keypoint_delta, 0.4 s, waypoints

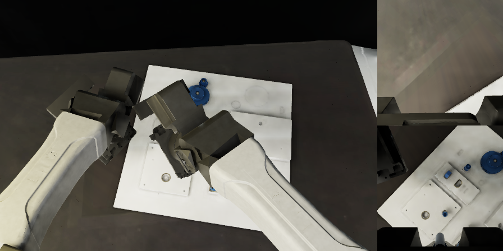R 1 614 202, -22 91 35, 84 -1 55, 13. L -157 669 260, -36 88 31, 62 -2 78, 39. Camera 735, 1 91 42, 100 -1 0

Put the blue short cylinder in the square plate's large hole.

R461524509507504489483504478 L466491491453493483481489457
